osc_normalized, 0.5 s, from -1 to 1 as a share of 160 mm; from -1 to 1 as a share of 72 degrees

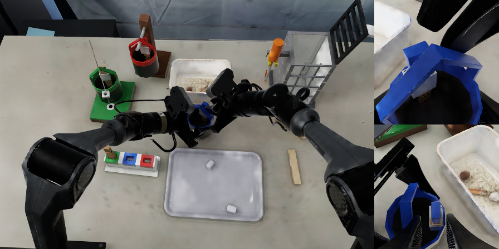R 414 -22 119, 35 61 -71, 86 -51 0, 23. L 404 13 58, 40 -72 -57, -87 -49 0, 74. Camera -3 4 850, 44 5 -90, 5 -100 -3

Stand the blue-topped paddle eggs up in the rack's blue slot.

[0.048, 0.041, -0.068, 0.000, -0.004, -0.005, 0.56, 0.000, 0.000, 0.000, 0.000, 0.000, 0.000, 0.00]
